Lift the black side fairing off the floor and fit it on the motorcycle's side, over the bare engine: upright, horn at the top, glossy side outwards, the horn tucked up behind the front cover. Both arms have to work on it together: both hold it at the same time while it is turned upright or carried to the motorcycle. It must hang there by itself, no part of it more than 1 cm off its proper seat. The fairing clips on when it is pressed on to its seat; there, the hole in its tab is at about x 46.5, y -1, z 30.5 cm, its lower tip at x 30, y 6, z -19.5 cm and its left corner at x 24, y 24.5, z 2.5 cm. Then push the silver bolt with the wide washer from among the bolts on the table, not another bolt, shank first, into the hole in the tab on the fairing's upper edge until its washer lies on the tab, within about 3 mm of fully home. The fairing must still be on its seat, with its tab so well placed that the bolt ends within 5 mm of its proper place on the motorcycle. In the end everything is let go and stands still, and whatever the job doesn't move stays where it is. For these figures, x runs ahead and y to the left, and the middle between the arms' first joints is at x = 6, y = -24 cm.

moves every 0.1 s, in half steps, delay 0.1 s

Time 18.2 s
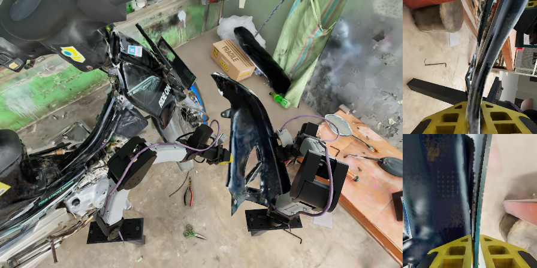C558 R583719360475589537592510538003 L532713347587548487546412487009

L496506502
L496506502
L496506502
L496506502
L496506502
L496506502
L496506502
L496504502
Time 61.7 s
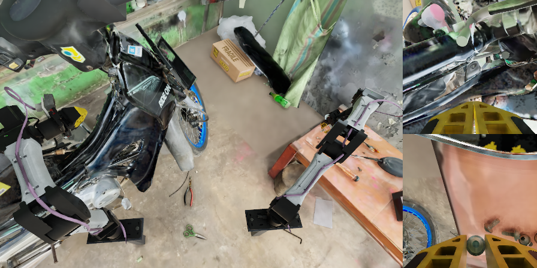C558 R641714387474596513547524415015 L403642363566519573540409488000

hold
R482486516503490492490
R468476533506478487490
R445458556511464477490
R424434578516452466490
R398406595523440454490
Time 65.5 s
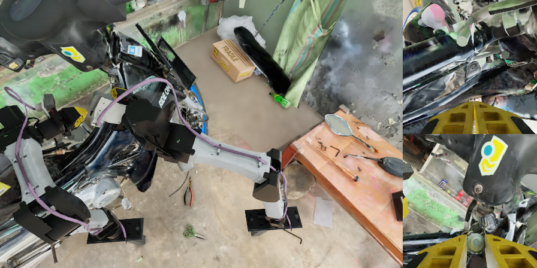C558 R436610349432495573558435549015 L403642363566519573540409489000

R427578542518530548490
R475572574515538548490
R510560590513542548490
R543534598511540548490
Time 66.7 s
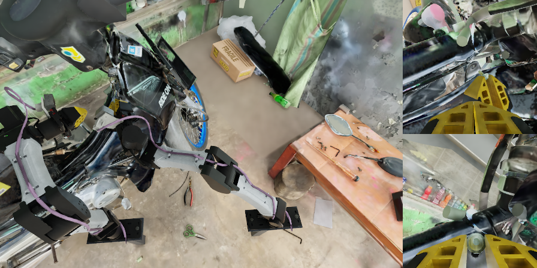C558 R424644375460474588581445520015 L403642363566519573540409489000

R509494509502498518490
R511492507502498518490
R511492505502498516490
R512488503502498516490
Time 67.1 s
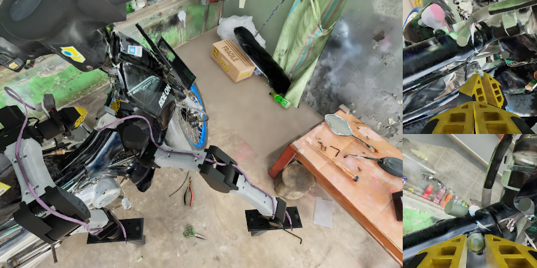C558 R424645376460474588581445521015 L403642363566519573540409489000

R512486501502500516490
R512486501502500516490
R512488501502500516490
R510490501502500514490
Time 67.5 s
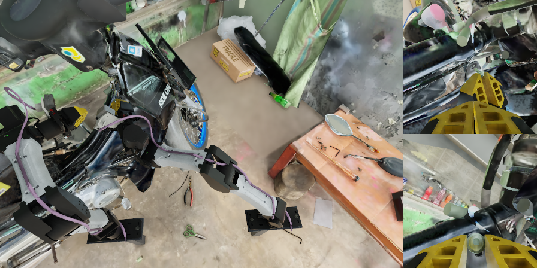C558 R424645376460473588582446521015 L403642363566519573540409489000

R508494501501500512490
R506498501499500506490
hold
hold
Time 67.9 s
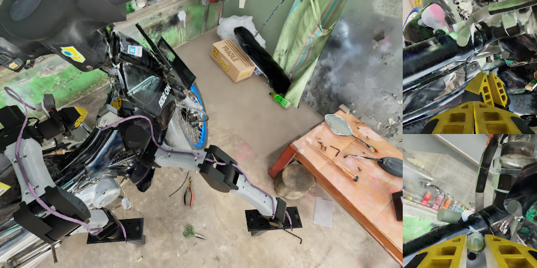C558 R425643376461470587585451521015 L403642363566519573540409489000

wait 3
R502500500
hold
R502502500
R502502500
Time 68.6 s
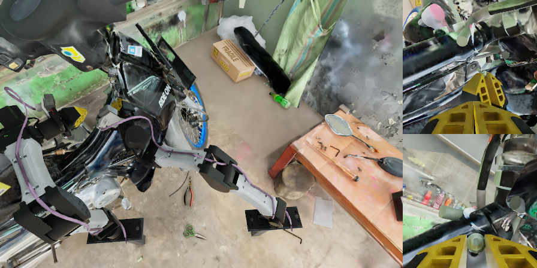C558 R425644376461471587584451521015 L403642363566519573540409489000

R504504500
R504502500
R506500501
R506496501
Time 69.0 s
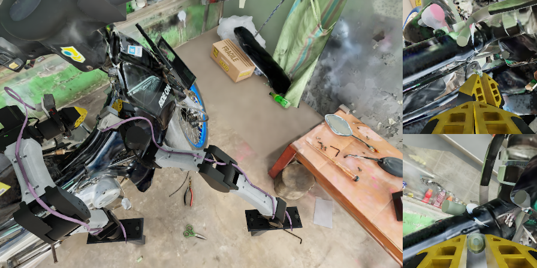C558 R425646376461472588584449521015 L403642363566519573540409489000

R506494501
R506494501
R506492501
R506494503
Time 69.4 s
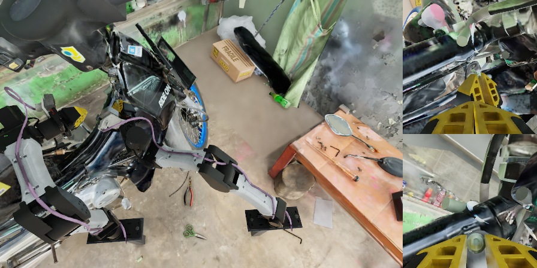C558 R425647377461472588584449521015 L403642363566519573540409489000

R505492505
R505492505
R504494504
R504496504
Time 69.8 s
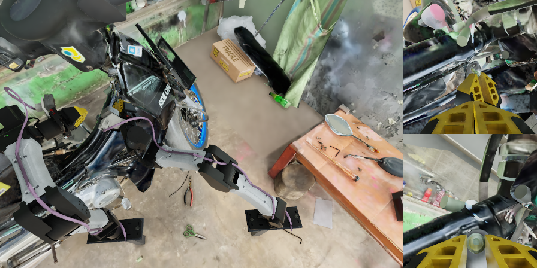C558 R426647377461472588584450521015 L403642363566519573540409489000

R503496506
R503498506
R501500508
R501500508
R499502508
R499502510
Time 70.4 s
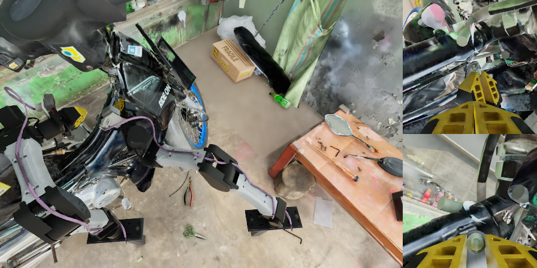C558 R426647378461471588584450521015 L403642363566519573540409489000

R499504510
R501504512
R501504512
R501504510
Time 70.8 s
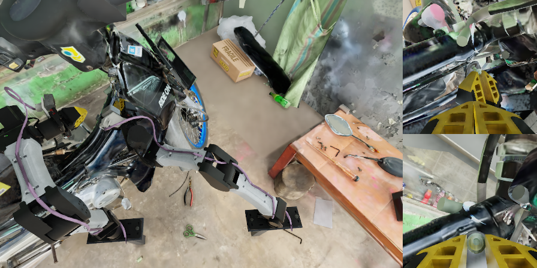C558 R426646378461471587584450521015 L403642363566519573540409489000

R501506510
R501506508
R501506508
R499506508
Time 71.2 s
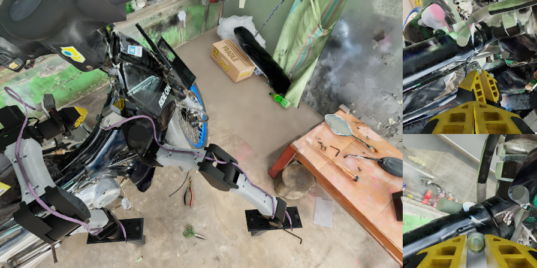C558 R426647379460471587584450522015 L403642363566519573540409489000

R500502504
hold
hold
hold
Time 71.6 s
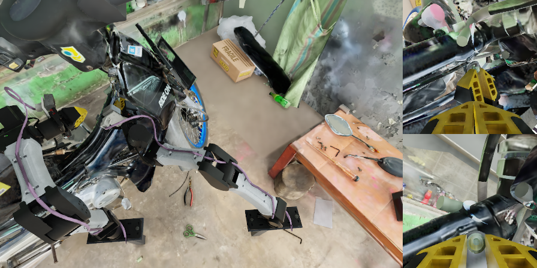C558 R426647379460471587584450522015 L403642363566519573540409489000

R500500502
R500500504
R501502506
R501502508
R501502508498502500490
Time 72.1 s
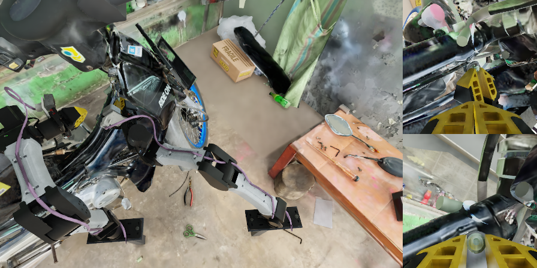C558 R426647380461471587584451521015 L403642363566519573540409489000

R501504510496502498490
R503506510494502497490
R503508510495504495490
R503510510493504495490
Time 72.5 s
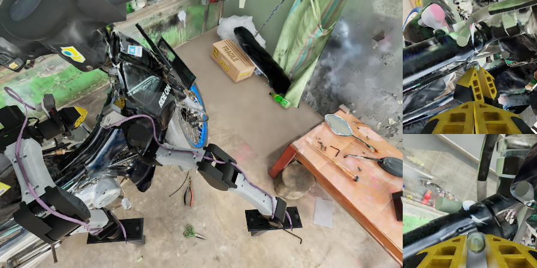C558 R426647380461471587585452522015 L403642363566519573540409489000

R505512513493506493490
R506512515493506493490
R506514515493506493490
R506516517491506493490
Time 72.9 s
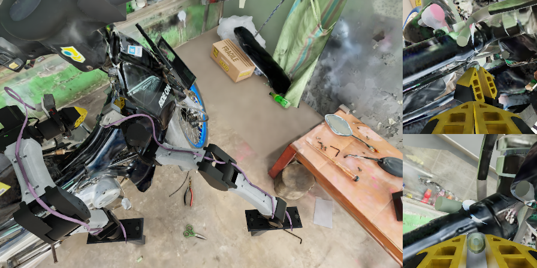C558 R426647380462472588585453522015 L403642363566519573540409489000

R508518519491506491490
R508520519491508491490
R510522519491508491490
R512524518491506489490
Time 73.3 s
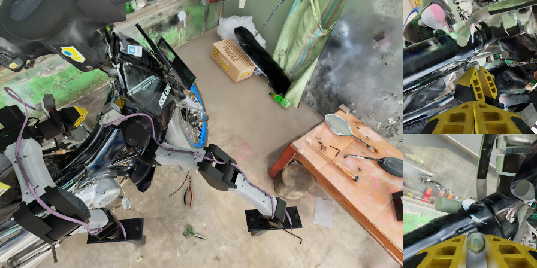C558 R426647380463474589586454522015 L403642363566519573540409489000

R512526518493506489490
R514528518493506489490
R514530518493506489490
R514530518493506489490
R514530518493506489490
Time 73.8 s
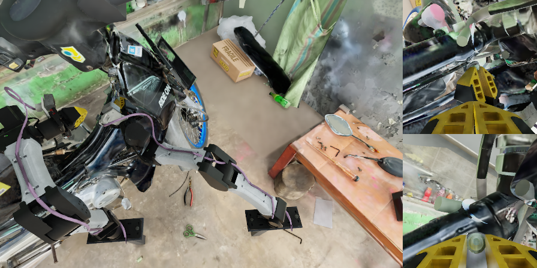C558 R426647380463474589586454522015 L403642363566519573540409489000

R514530518493506489490
R514528518493506489490
R514528518493506489490
R512526518493508489490
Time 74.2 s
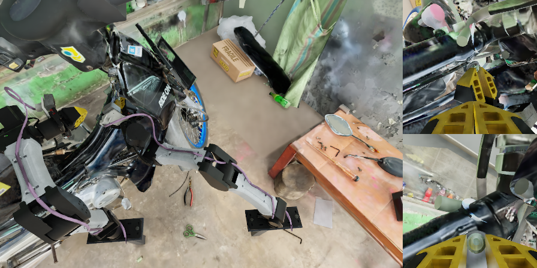C558 R426647380462474589586454523015 L403642363566519573540409489000

R512528518493508489490
R512526518493508489490
R510526517493508489514
R510524517493508489514
R508520517493508489512
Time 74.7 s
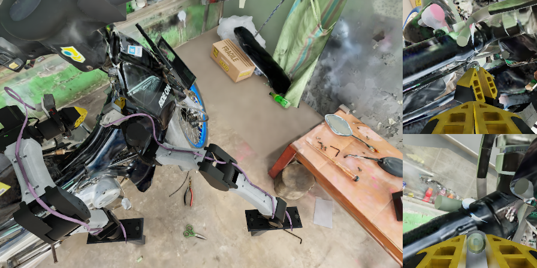C558 R426648380462474589585454523021 L403642363566519573540409489000

R508510517493510491500
R506504517495510491500
R502498516495508493500
R503494510497508494500
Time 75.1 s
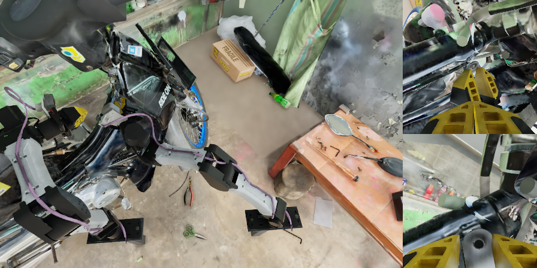C558 R425648380462476589585452523027 L403642363566519573540409489000

R502492504496506496500
R501490494
R501486488
R501480478
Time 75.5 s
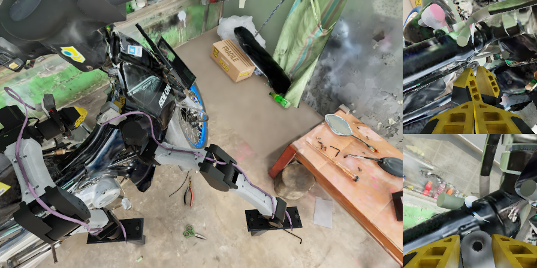C558 R425648380463478590584451523027 L403642363566519573540409489000

R500474468
R498468462
R497462457
R499456460
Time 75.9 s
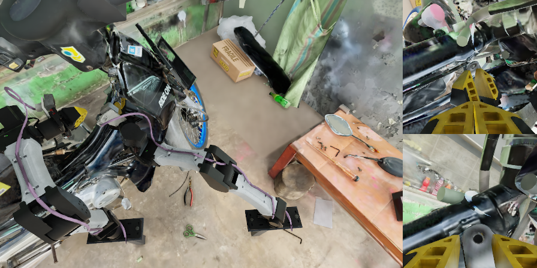C558 R426649379466481592584450521027 L403642363566519573540409489000

R497450457506496503500
R497446459507494505500
R496442463507492507500
R498438466507492509500
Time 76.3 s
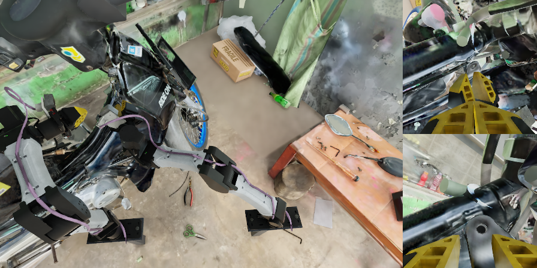C558 R426651378468483593583448519027 L403642363566519573540409489000

R498438466507492509500
R498438466507492509500
R496438465509492509500
R498440468507492509500
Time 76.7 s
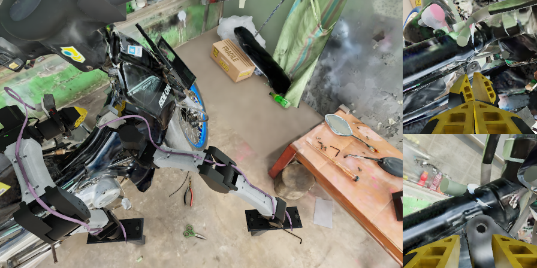C558 R426650378468483593583448519027 L403642363566519573540409489000

R499448476507492507500
R499464488505494507500
R500484498504496504500
R498504504
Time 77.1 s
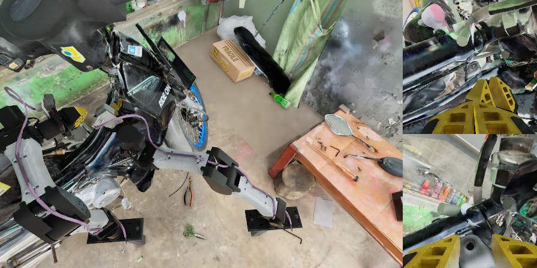C558 R426642373466479592585451520027 L403642363566519573540409489000

R495510505
R497512506
R498512504
R498512504
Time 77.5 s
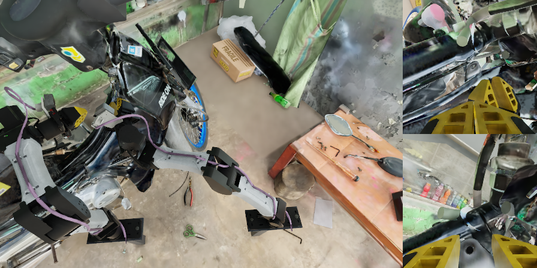C558 R426641373465478591585451521027 L403642363566519573540409489000

R498512504
R496512502
R496512502
R496512502
R498512502
R496512502
R496512502
R498512502
R498510502
R498510502
R496502485
R493490471
R490482448500498498500
R487474426498496498500
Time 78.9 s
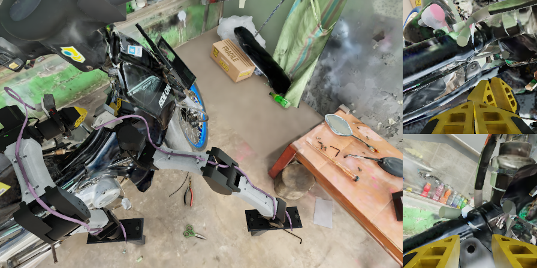C558 R426642372465478591585451521027 L403642363566519573540409489000

R467528420495476491500
R454580424490456485500
R462620433482444482500
R470618432475436489500
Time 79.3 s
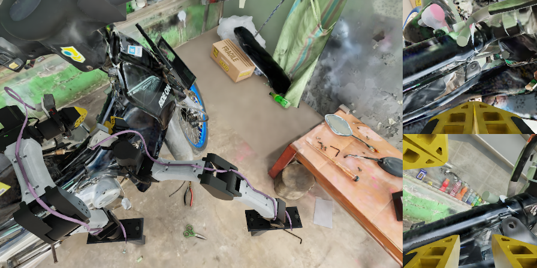C558 R418657360450487586574443534027 L403642363566519573540409489000

R487600424468436494500
R496582413462438500500
R511574407456442501500
R522576402452446500500
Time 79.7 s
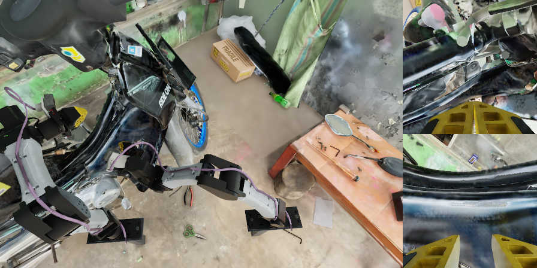C558 R418688349428511568551442563027 L403642363566519573540409489000

R539584404448452498500
R551588405444456495500
R570584418438466495500
R585574429436472495500
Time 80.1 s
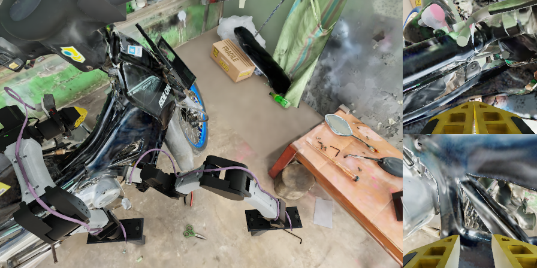C558 R427712335418536544528458586027 L403642363566519573540409489000

R603556462432486498500
R618546494432500500500
R627528531431516506500
R629516549434526510500
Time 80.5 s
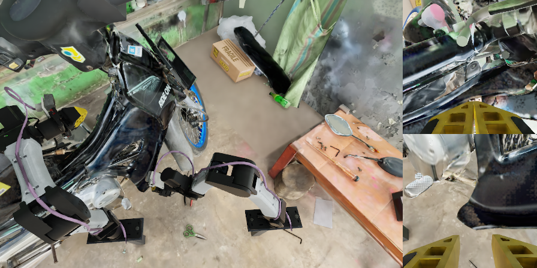C558 R449732330422557524521487597027 L403642363566519573540409489000

R628498563440536515500
R625486571443544520500
R626478573449550524500
R630476574451554526500
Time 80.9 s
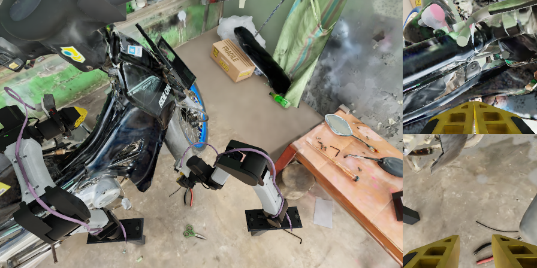C558 R475740341428566522543517589027 L403642363566519573540409489000

R637474566452560529500
R640474563456564529500
R627470547460560532500
R614470538466558532500
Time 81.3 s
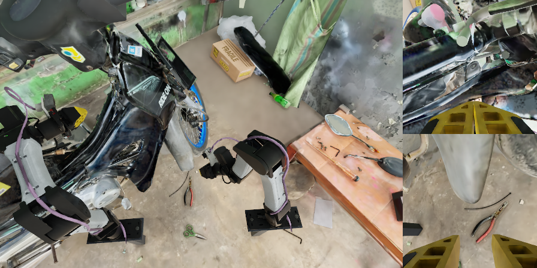C558 R502742352433568530569541560027 L403642363566519573540409489000

R582468524474544529500
R559468515483534526500
R523466513494518519500
R501468508500506514500
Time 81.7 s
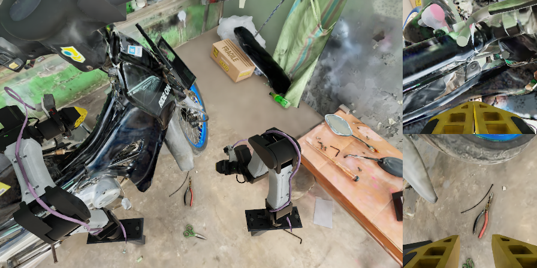C558 R519742355436567537577556531027 L403642363566519573540409489000

R491470511505500511500
R491472511505500509500
R491474509505500507500
R491476509505500507500
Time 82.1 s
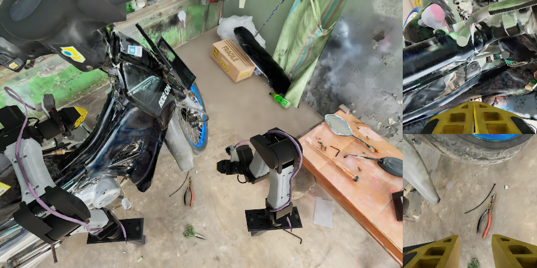C558 R519741355435566537576559529027 L403642363566519573540409489000

R493480507505500505500
R498490504
hold
hold
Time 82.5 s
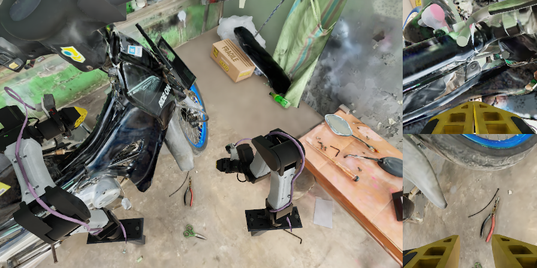C558 R519739356433564538574560530027 L403642363566519573540409489000

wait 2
R486522500490504497500
R472544499482510496500
R450586496469518492500
R439620491459528487500
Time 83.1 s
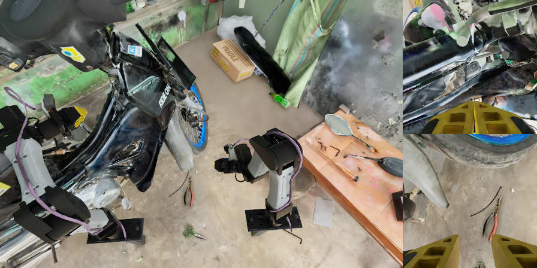C558 R514743355434566535575562525027 L403642363566519573540409489000

R436644482458538483500
R434650480462546483500
R435652474470552484500
R435650472475556487500
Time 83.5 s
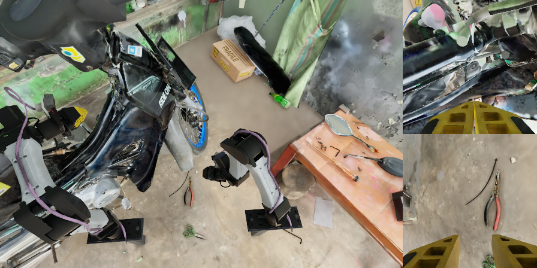C558 R502763349442577526581559506027 L403642363566519573540409489000

R425638469486556496500
R413626468495556505500
R393594469503552523500
R379566470508548535500
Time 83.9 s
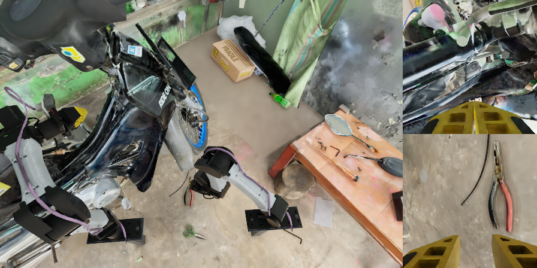C558 R485784341448580529580558486027 L403642363566519573540409489000

R366524474509544547500
R360498474510542555500
R378480472506536555500
R397476470504532553500
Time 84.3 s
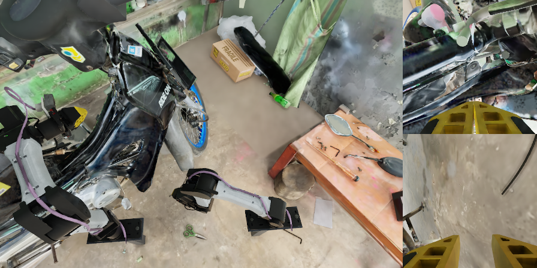C558 R459787332434564539561576478027 L403642363566519573540409489000

R436484476499528540500
R461494485499524530500
R492508499500520516500
R509518507502516504500
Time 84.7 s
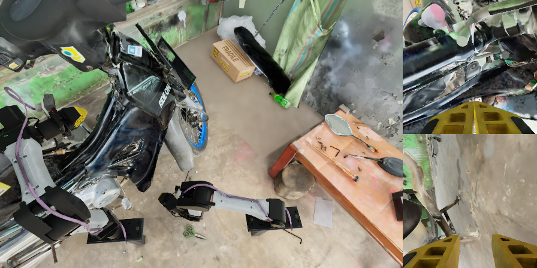C558 R444781326423547544539588473027 L403642363566519573540409489000

R521526511502512498500
R523528509503510494500
R521528509505508495500
R521530507505508495500
